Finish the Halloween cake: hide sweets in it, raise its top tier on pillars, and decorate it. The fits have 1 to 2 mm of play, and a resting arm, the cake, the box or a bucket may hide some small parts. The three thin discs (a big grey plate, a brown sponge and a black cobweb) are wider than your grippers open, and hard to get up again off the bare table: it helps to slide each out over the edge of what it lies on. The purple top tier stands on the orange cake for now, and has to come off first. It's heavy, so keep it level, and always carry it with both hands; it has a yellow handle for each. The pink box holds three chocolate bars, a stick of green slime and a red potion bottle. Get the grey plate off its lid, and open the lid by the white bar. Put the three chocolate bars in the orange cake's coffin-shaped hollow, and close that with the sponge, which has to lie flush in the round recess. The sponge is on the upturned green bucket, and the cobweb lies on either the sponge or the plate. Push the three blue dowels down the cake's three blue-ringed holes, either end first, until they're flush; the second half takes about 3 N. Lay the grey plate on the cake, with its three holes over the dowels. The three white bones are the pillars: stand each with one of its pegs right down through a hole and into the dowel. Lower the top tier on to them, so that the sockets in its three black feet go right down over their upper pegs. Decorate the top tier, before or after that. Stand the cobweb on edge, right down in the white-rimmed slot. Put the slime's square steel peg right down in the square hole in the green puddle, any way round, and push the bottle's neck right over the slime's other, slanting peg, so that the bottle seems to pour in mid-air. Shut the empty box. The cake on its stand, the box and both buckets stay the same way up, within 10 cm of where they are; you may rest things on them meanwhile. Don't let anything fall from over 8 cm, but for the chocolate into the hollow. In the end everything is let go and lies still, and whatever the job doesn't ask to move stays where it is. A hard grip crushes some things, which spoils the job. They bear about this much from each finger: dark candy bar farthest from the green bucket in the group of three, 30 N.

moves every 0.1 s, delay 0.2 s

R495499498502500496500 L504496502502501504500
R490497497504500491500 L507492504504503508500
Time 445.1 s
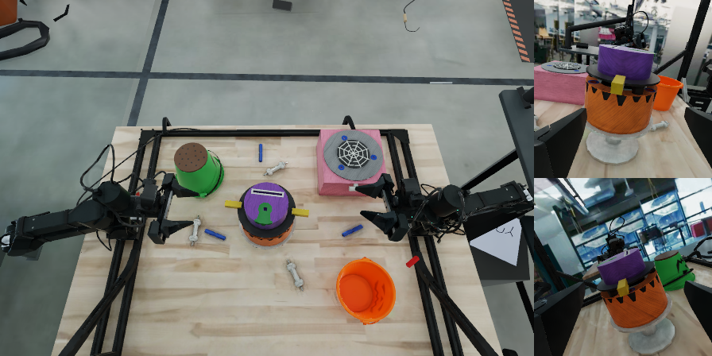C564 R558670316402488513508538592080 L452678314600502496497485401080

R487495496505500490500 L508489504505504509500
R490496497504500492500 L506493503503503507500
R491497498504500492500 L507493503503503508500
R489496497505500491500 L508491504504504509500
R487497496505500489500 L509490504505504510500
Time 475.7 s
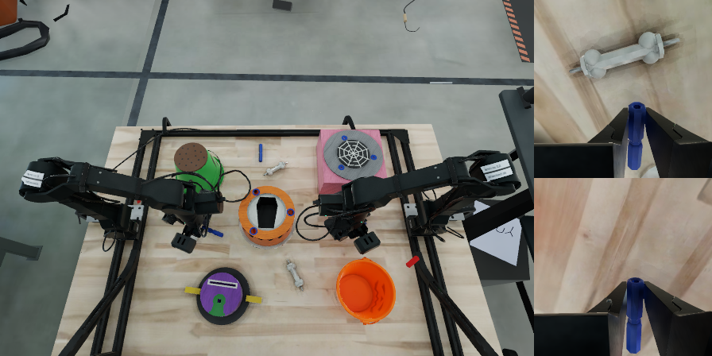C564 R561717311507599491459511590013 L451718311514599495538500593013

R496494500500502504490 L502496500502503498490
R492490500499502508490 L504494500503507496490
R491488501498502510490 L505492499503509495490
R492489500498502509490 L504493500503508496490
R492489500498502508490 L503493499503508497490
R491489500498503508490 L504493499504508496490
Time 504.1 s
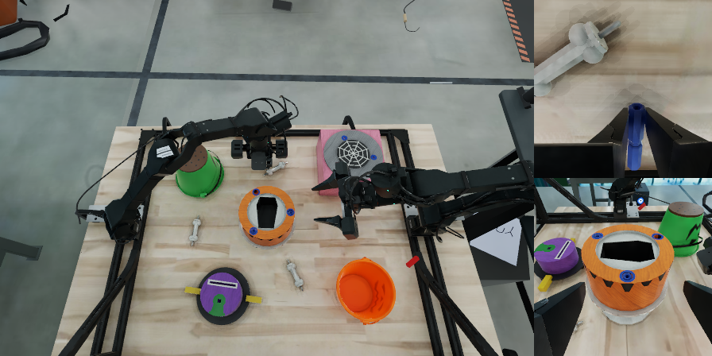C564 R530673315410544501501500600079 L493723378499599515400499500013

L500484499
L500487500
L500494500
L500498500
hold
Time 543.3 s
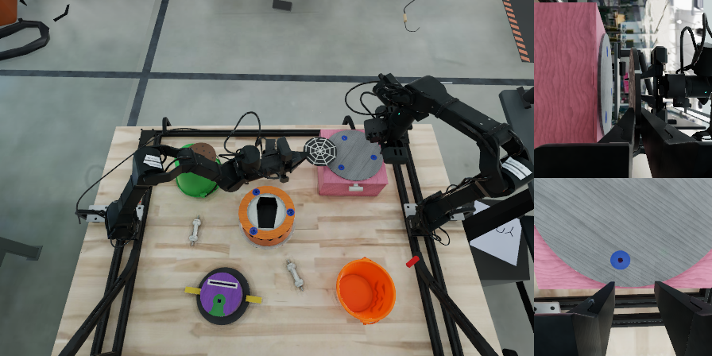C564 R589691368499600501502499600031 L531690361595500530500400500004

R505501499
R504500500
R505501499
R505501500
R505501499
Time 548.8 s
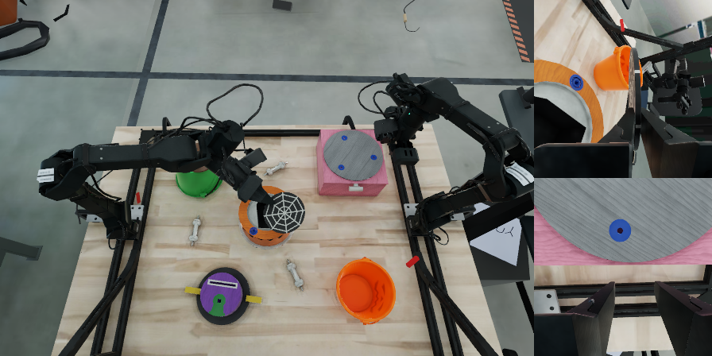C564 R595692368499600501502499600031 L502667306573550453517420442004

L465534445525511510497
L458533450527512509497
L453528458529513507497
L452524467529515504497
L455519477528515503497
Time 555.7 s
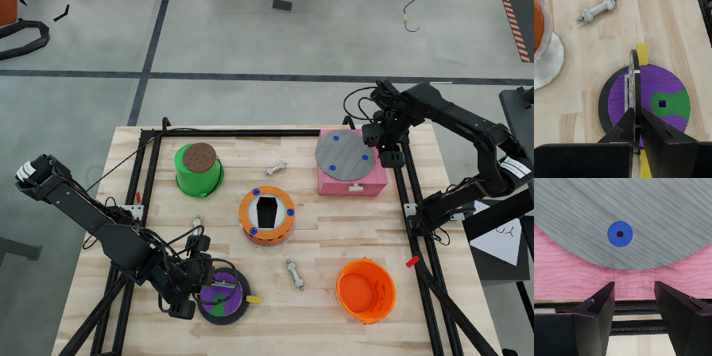C564 R589695368499600501502499600031 L465693270550586493486500401004

R502493501 L498505501
R501498500 L499505501
L498505501
L498505501
L498505501
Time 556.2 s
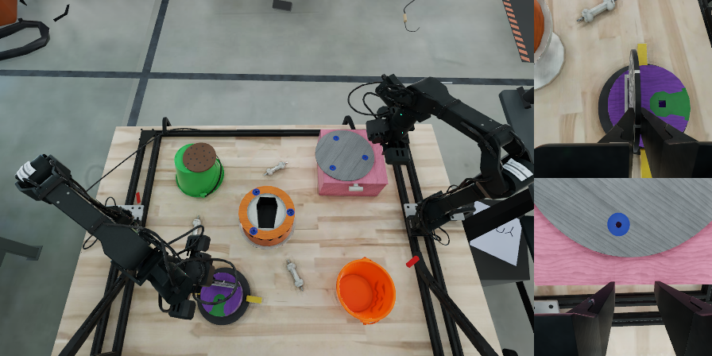C564 R590692368499600501502499600031 L465693270550586493486500401004

L498506501
L498505501
L498505500
L499505500
L498505501
L498505501
L498505500
L498505501
R497497496501508498529 L498505501500500501522
R496495493502515496529 L498506501500500501522
R495495492502516496519 L495500501501500502517
R496497493502512497500 L494489501
R496498493502510497500 L493485501
R497499494502508498500 L495488500
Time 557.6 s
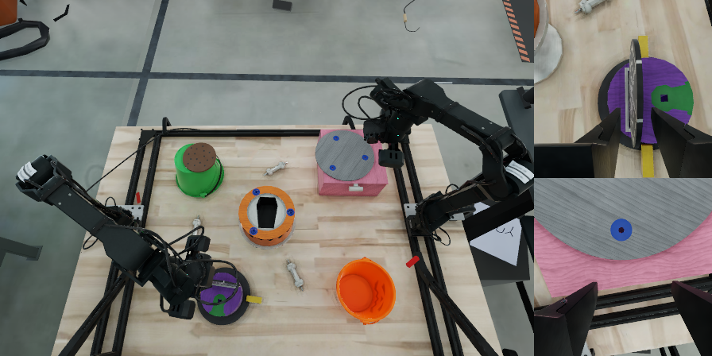C564 R588690365504600503520496598059 L463694270547588494486500401025

R497500495501507499500 L497487500
R497500496502507499500 L497486501
R497499495502507498500 L497483500
R498500494502508498500 L497484501
R497500495502507498500 L497484501
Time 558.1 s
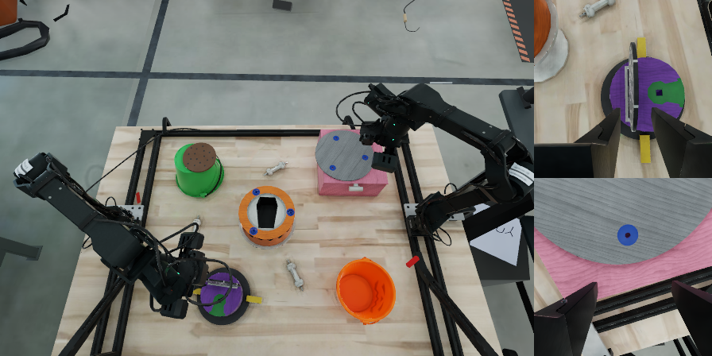C564 R587690362507600506533492594059 L461687271547588494486500401025

R498500497501504499500 L499490500
R496500494502508499500 L500495500
R495500490504512499500
R495501490504512499500
R495500491505511499500
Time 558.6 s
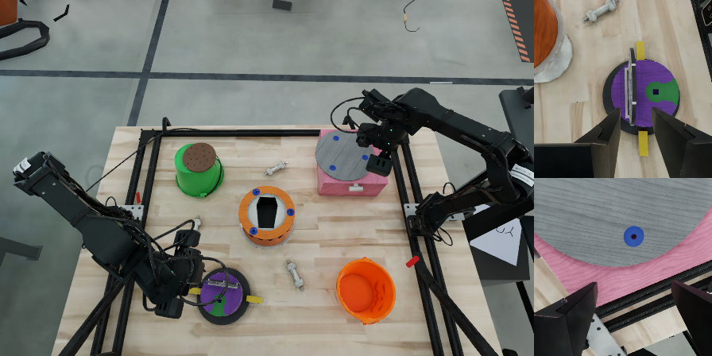C564 R585689359510599509546487588059 L460684271547588494486500401025

R493500490506512499500
R494501490505511500500
R495501490505511500500
R493501489505512500500
R493501490505511501500
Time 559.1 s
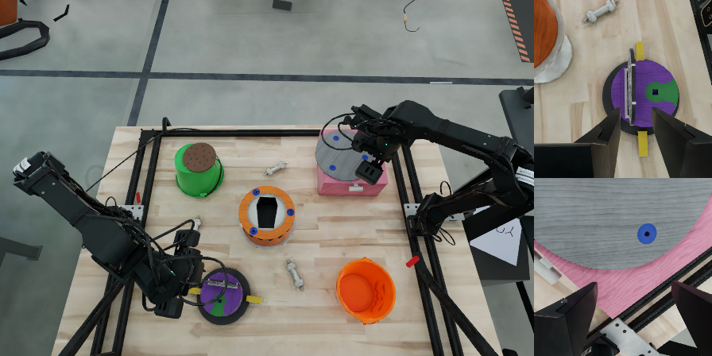C564 R582690354514598515560480577059 L460683271547588493486500401025

R494501490505511502500
R493501489506512502500
R493501490506511502500
R494502490506511502500
R494502489507512503500
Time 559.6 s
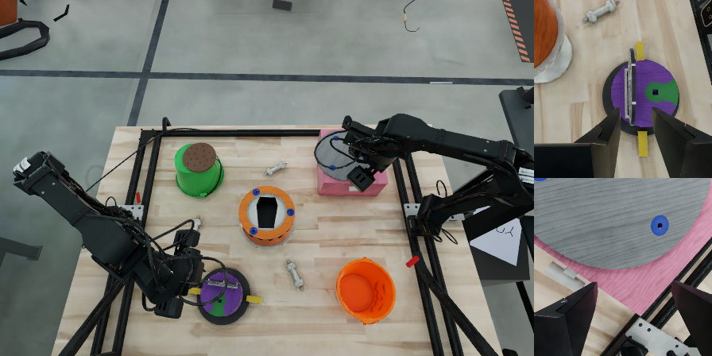C564 R579690348515596522576475560059 L460683271548588493486500401025

R494501490506511503500
R494501491506511504500
R493502490506510504500
R494502490506510504500
R494502491505509505500
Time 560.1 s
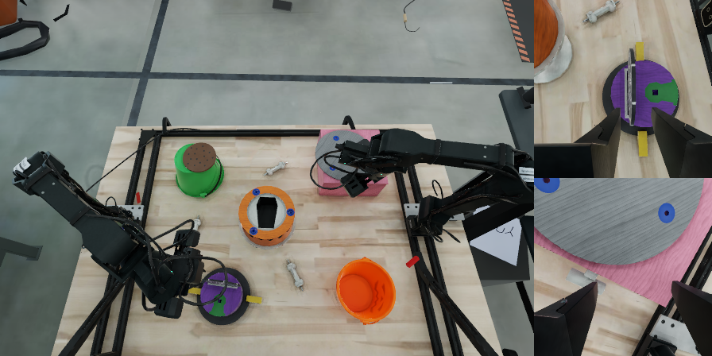C564 R576691342514594530587474542059 L460683271548588493486500401025

R495502492505509505500
R494501493505509505500
R496500495504507503500
R496501495503506503500
R496502495503505504500
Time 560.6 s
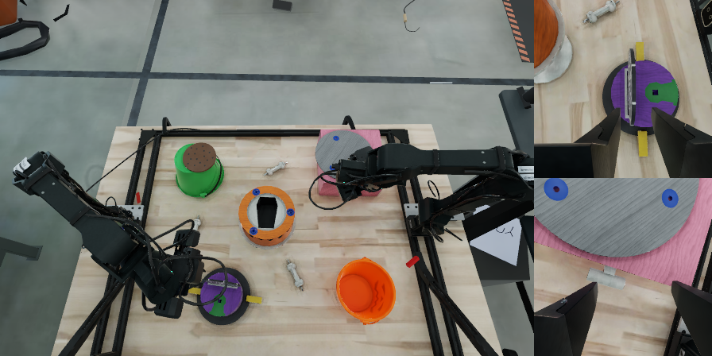C564 R573691338512593536594478527059 L460683271548588493486500401025

R496502495504506505500
R496501496504506504500
R497501496503505503500
R497501497502505504500
R498502497502504504500
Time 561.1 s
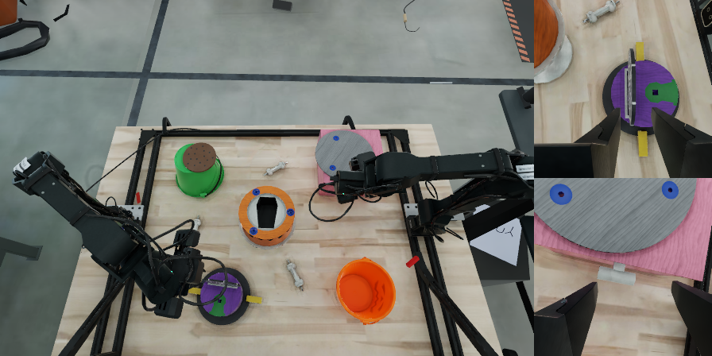C564 R571692336509591540597483516059 L460683271548588493486500401025

R497502497503505504500
R497502497503505504500
R497501497503505505500
R498502497502504503500
R498502498502505504500
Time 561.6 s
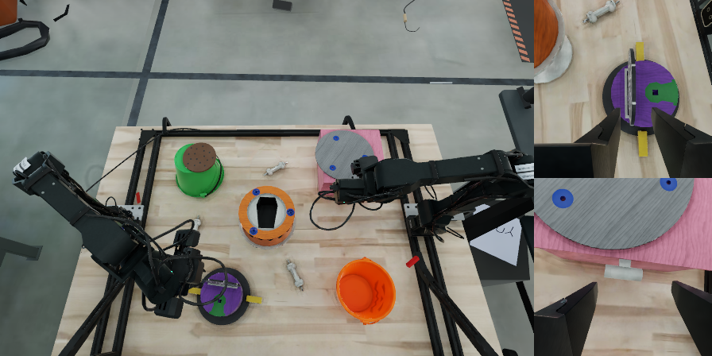C564 R570693334506590544599489508059 L460683271548588493486500401025

R498503498503505505500
R497503498503506506500
R497503498503506506500
R498502499502504504500
hold
